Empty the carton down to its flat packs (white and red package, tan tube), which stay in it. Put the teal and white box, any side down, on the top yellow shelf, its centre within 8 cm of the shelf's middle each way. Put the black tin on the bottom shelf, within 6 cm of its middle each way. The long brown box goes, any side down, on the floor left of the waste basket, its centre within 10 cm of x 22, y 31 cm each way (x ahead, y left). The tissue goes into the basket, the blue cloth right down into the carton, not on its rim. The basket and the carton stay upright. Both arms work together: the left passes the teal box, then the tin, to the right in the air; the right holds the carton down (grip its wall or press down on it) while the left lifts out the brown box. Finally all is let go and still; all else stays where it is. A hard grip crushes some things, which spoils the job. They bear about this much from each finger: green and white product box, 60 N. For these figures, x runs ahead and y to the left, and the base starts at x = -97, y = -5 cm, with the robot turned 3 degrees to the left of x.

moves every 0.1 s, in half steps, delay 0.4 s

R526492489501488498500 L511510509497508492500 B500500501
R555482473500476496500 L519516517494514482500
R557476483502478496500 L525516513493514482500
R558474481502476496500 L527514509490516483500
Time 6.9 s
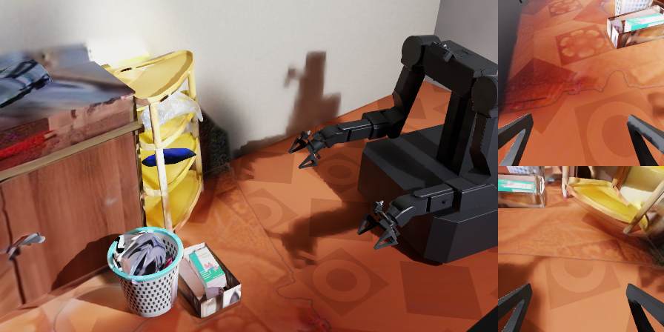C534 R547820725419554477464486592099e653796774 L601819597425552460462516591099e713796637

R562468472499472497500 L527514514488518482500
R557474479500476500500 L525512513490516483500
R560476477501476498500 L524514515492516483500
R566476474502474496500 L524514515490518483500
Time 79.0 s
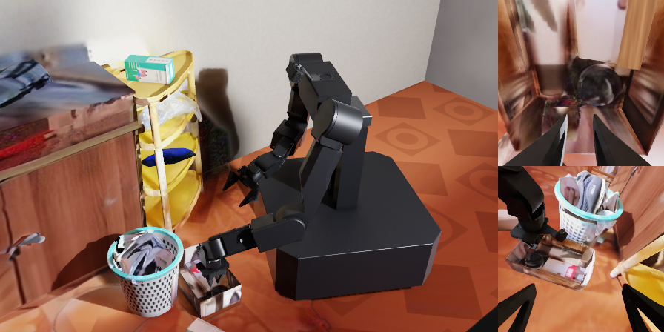C534 R483809644430549449432475569090e538792742 L467866590499600501585500552026e535787577

L490510500
L489510502
L489508502
L492502501
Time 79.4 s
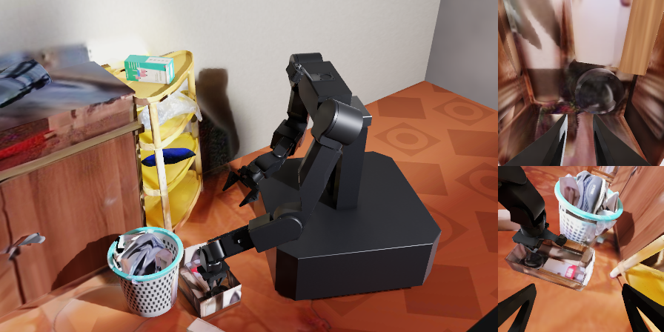C534 R483809644430549449432475569090e538792742 L468870591500600501585500552026e532786577

L492498497
L488496498
L488496496
L490496496
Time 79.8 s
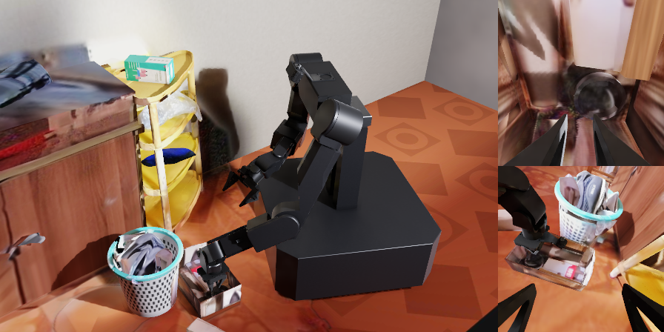C534 R483809644430549449432475569090e538792742 L468873592500600501585499552026e530785578

L492498499
L496500499
hold
hold
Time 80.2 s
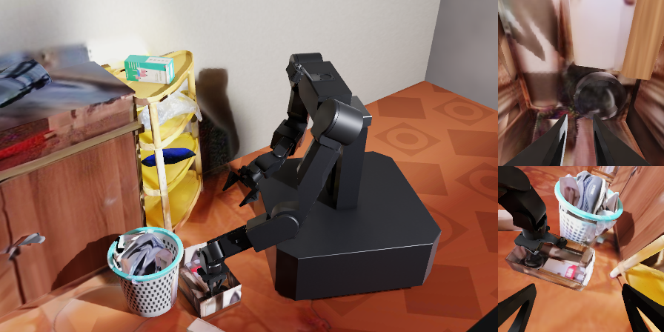C534 R483809644430549448432475569090e538792742 L468873591500600500585499552026e530785578

hold
hold
hold
L498520498
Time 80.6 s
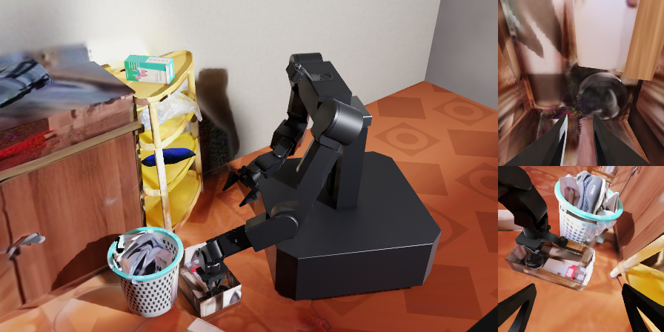C534 R483809644430549448432475569090e538792742 L467873591500600500585500552026e529784578

L499536496500498500500
L505536495
L510532500499498494500
L510528500
L506524501
L506516501
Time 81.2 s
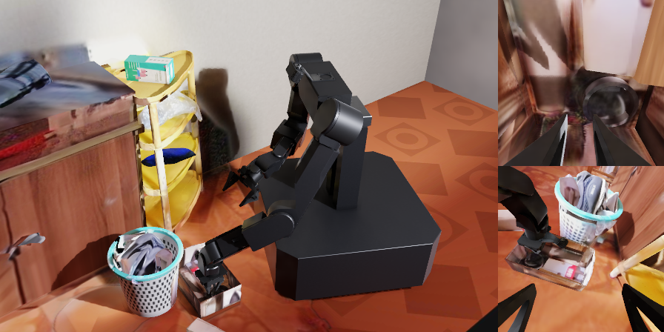C534 R483809644430549448432475569090e538792742 L465876591498600500585502553026e525783579

L508514501
L506518501
L504518501
L504518501
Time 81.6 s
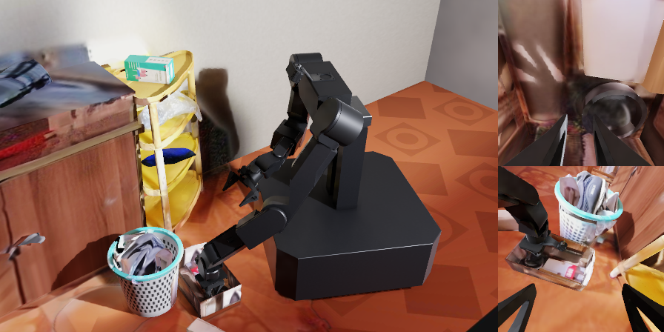C534 R483809644430549448432475569090e538792742 L465880591499600500585501553026e520780581

L506512499
L512512500498498498492e504506503
L518512501500498498492e517514495
L512510512506492501486
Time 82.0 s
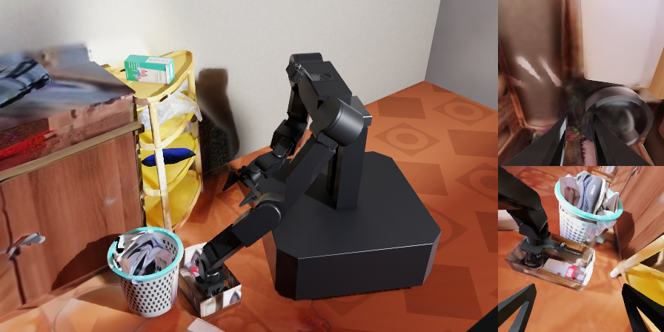C534 R483809644430549448432475569090e538792742 L465883590499600500585500553027e515777583

L513510484492510499488
L512510486500500500491e507506495
L512508486498496498493
L512508488498496498495
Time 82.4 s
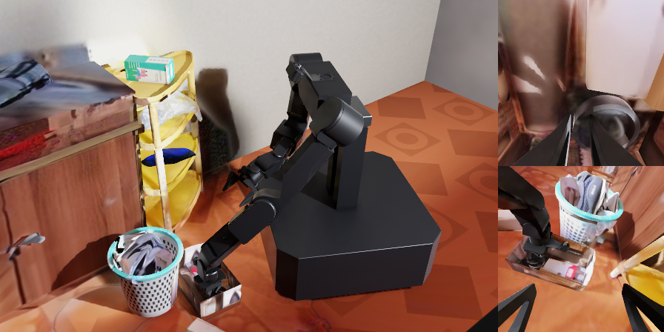C534 R483809644430549448432475569090e538792742 L464883593499600502583500555016e512775585

L512508488498496498495
L512508488
L512508488
L512508488
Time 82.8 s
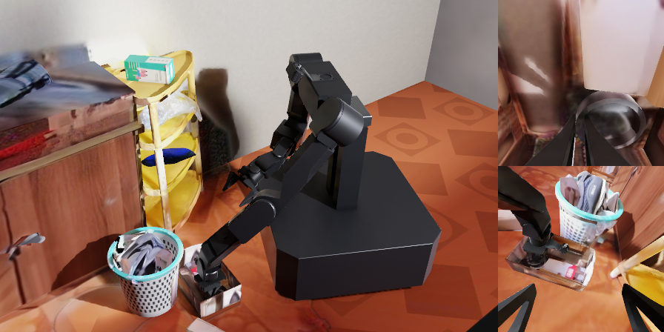C534 R483809644430549448432475569090e538792742 L464883592499600501585501552009e513776584

L512508488
L512508488
L512508488
L512508488
L512508490
L512508490
L512508490
L512508490
L512508490
L512508490
L512508490
R498504500 L512480490
R498504500 L512450490
R496504499 L497432493503500509492
R496506499 L476414496504500513492
R496504499 L467418503504500515492
R496504499 L472422508504498511492
R496504499 L492426515507496507492
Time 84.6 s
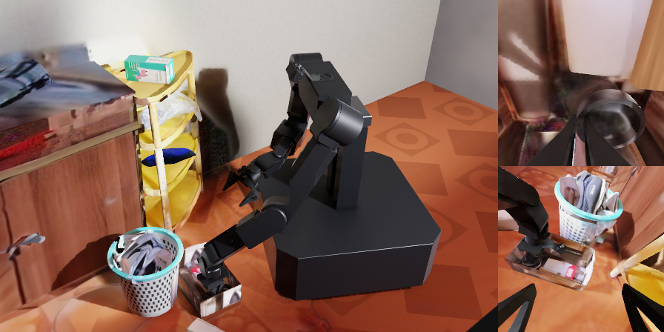C534 R483809644430549448432475569090e538792742 L470879591506600498585496553009e522781580

R494502499 L497430516505496507492
R494504501 L493432533509496508492
R496506501 L484434550513494510492
R494506501 L483436566515496510492
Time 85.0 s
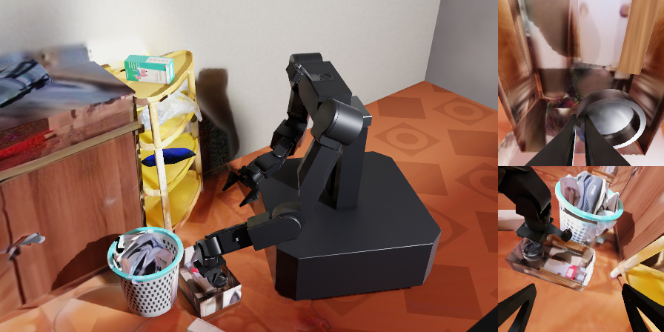C534 R483809644430549448432475569090e538792742 L466863592502600499584499554009e532786577

R494506501 L494462552511500506492
R490508498 L493464545511498508492
R486508496 L496454552511494506492
R483508493 L491444571515494508492
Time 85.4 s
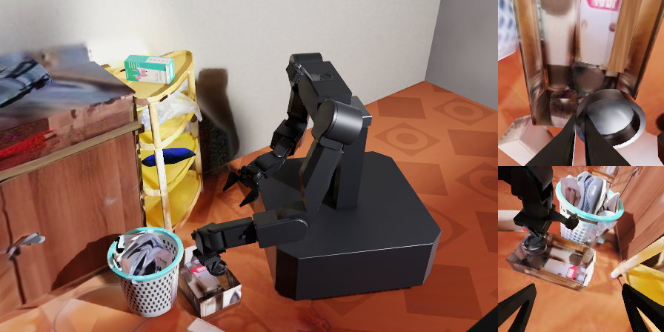C534 R483809644430549448432475569090e538792742 L465851596500600503582499558009e537789581

R483502493 L491460559513498508492
R480504489 L494460550511496506492
R476508486 L498452550514492504492
R472510485 L491446567515494508492e503498480
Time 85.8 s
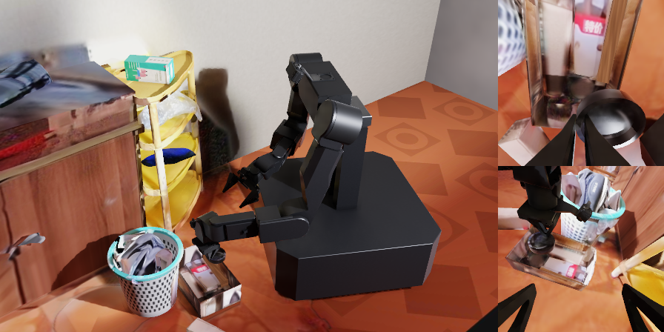C534 R483811644430550448431475568090e538792742 L463843603497600508579497561009e539792587

R477508490 L496460552509500508492e498492459
R479508491 L505472521497508506492
R482506489 L501470516503498505492
R480504489 L502470525503502505492
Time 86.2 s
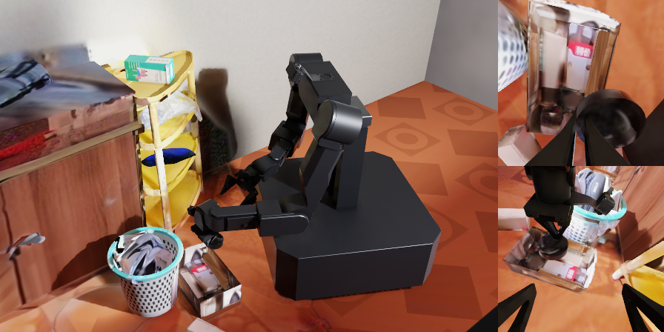C534 R481812642430549448431475568090e537792741 L462836611495599514576495565009e539793593

R481502491 L502472527506504503492e491490468
R483504493 L500476514501502504492e491488466
R485502494 L499476508
R485500494 L502478514502504502492
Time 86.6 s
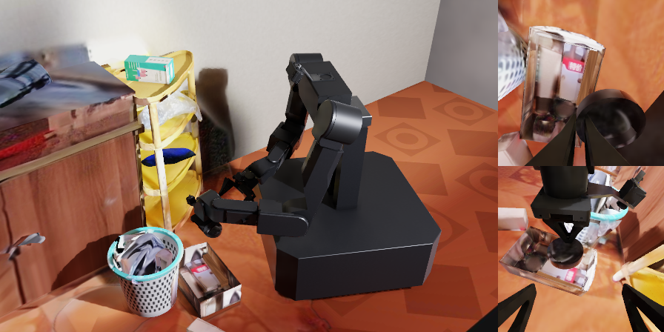C534 R478814641430550448431475568090e535793739 L460829621491597521573492568008e538792587

R485500494 L501480516506504503492e490488472
R485500494 L501478520506504503492e487484466
R487500494 L503482507497504504492
R489500494 L505484507
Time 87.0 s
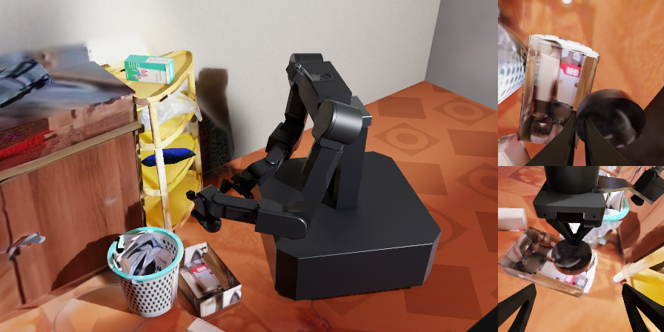C534 R477815640430550448431475568090e534793738 L460827623490597522572492569008e537790583

R489498494 L507490509502506500492e494490477
R488496496 L509494508e494490477
R490496496 L507494497498506500492
R490496496 L506494501
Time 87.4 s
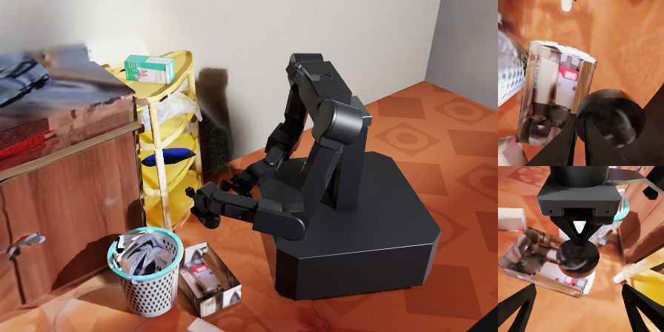C534 R476816639430550448431475568090e534793737 L459824626488596523571492570008e535788580

R492498497 L506494501
R496500499 L504494503
hold
hold
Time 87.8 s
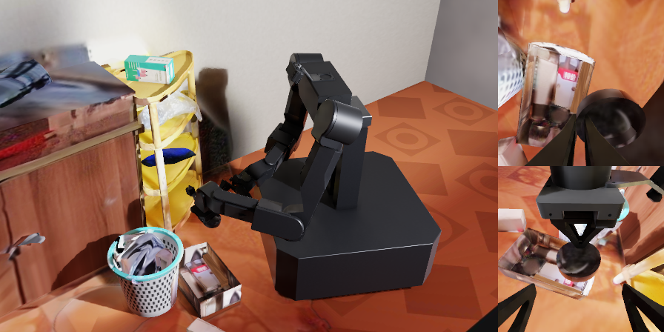C534 R475815639430549448431475568090e533793737 L459824627489597524572492569008e534787578

hold
hold
hold
R482514487
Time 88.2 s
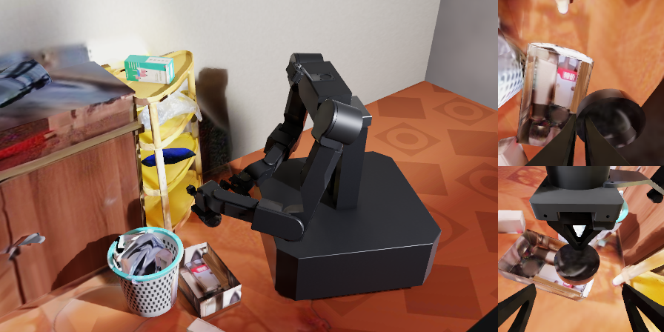C534 R475815639430549448432475569090e533793736 L460823627489596524573491568008e534787578

R467522479
R469518481
R476518486
R480520487
R478518486
R483512489
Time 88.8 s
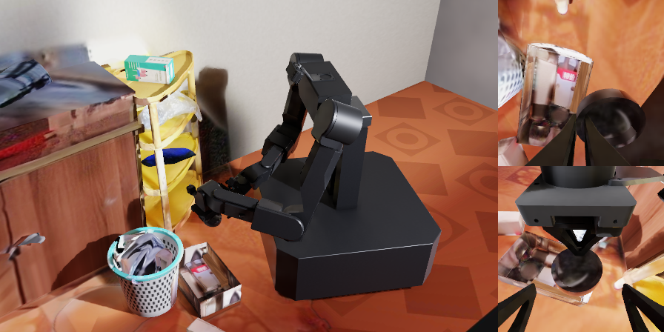C534 R471817636430549448432475569090e530794734 L460823627489596524573491568008e534787578

R489512492
R491512491
R487508490
R487508492
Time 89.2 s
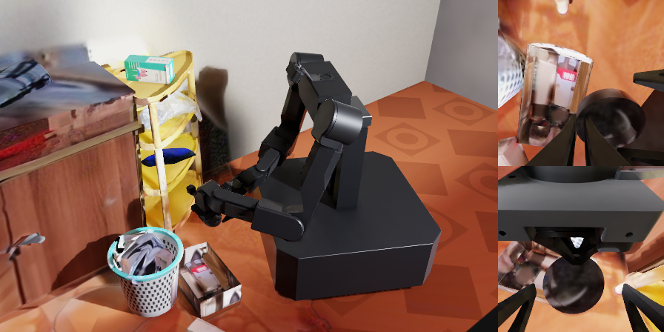C534 R467819634430549448432475569090e528794730 L460823627489596524573491568008e534787578

R489508492
R491510494
R495506495500500500494
R498504498500500500494
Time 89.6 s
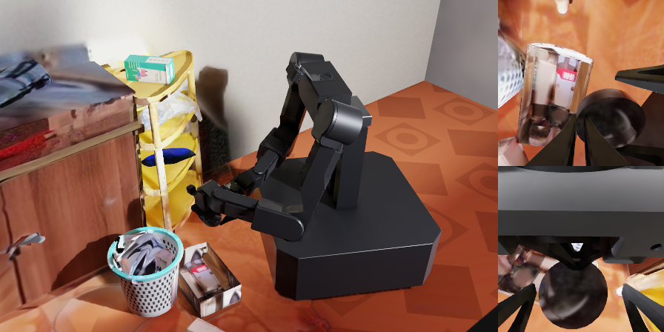C534 R465821632430549448432475569090e526794728 L460823627489596524573491568008e534787578

R500502498498500500489
R500502498498500500489
R500502498500500500489
R500502502500502500489 L502504498
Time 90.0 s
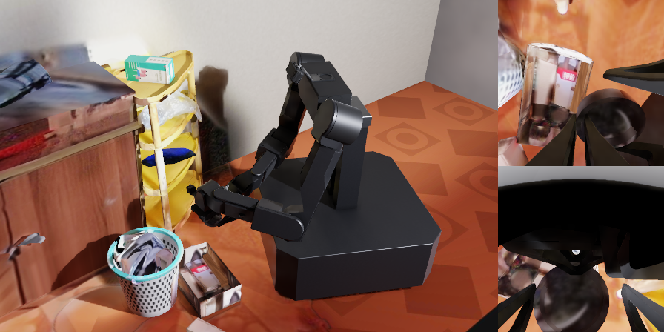C534 R463822631430549448432475569087e526794727 L460823627489596524573491568008e534787578

R500502502500502502489 L504506499
R499504504500502500489 L504508499
R499504504502502500494 L504508499
R499504504500502500494 L502506498
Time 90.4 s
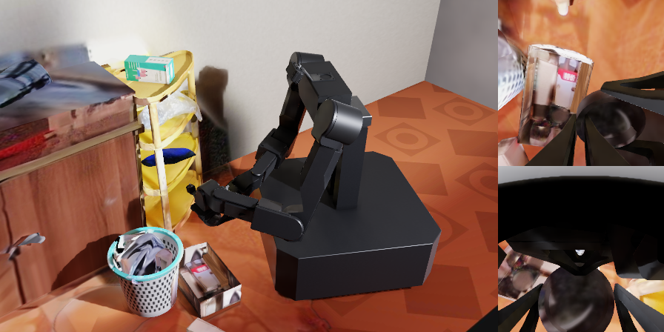C534 R464822630430549447431476568070e526794727 L459822627488596524573492568008e534787578

R499504504500500500494 L502504498
R499504504500500500505 L502504498
R497504504 L500504498
L502504498
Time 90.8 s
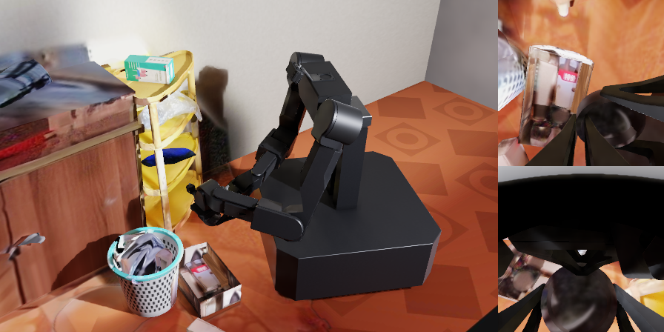C534 R464822630430549447431476568067e526794726 L459822627488596525573492568008e534787578

R497502504
L500504498
L500504498
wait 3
L500504500500500500520
L500504498500500500520
L500504500500500500516
R511506494 L499502504
R509506493 L499502506
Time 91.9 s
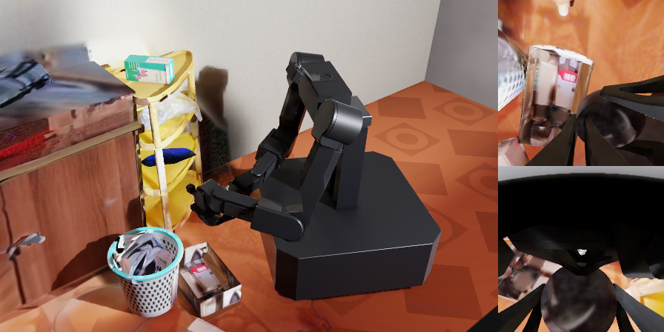C534 R464822630430548447431476568067e526794726 L459822627488596524573492568008e534787578

R507504495 L499502506
R507504497 L499502504
R504502499 L498488498
L495474491
